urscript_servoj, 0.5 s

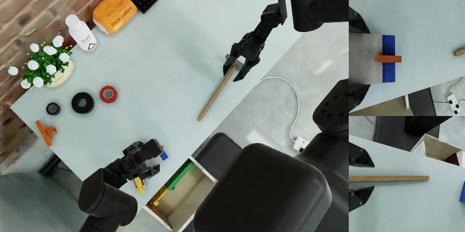R joints -31 -90 71 -102 -18 -17 48, 266 -334 76, -8 52 -85, 99 15 1, 34. L joints -47 51 -82 -129 5 55 -47, 273 66 46, -8 -37 -93, -98 21 0, 78. Camera 199 22 998, 11 -12 -99, -73 -69 0
servoj([-0.5402, -1.5756, 1.2443, -1.7794, -0.3172, -0.2901, 0.8404]) # right
rq_move(174) # right
servoj([-0.8169, 0.8845, -1.4388, -2.2492, 0.0877, 0.9546, -0.8143]) # left
rq_move(71) # left

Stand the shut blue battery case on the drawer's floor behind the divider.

rq_move(175) # right
servoj([-0.8322, 0.8951, -1.4289, -2.2908, 0.0983, 0.9895, -0.8301]) # left
rq_move(168) # left
